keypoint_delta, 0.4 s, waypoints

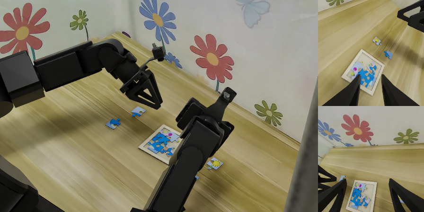R 112 833 902, 17 43 89, 82 44 -37, 70. L -5 869 990, 68 63 -38, -14 -39 -91, 34. Camera 987, 0 66 75, 100 0 0

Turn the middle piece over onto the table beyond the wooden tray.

R499502501505501498497498501 L515544442490562585453531607
